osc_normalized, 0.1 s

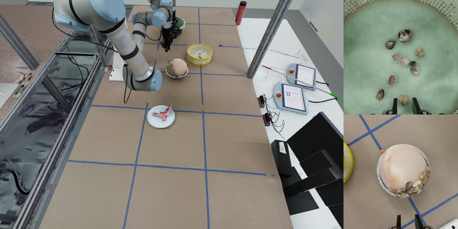R 322 8 211, 0 0 -100, -51 -86 0, 27. L 315 660 29, 0 0 -100, -96 27 0, 28. Camera 422 -1139 995, -3 58 -82, 100 6 0

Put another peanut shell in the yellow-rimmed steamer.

[0.000, 0.000, 0.000, 0.000, 0.000, 0.000, 0.37, 0.000, 0.000, -0.005, 0.000, 0.000, 0.000, 0.36]
